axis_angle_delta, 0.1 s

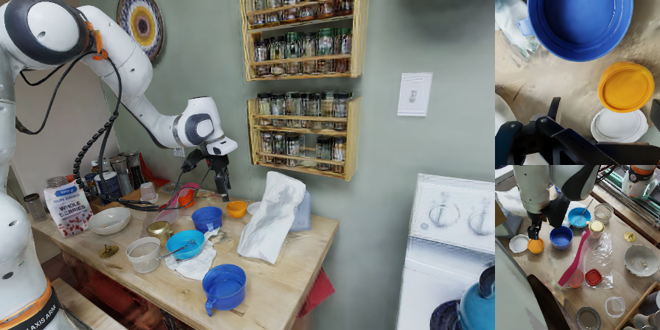R 586 -63 104, 8 -12 -99, 84 54 0, 88. Camera -69 -608 546, 77 53 -37, 54 -84 -8

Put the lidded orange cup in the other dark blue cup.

position: 2.7 0.9 -1.0; rotation: -0.13 0.20 -0.97 2.2; gripper: 8.7
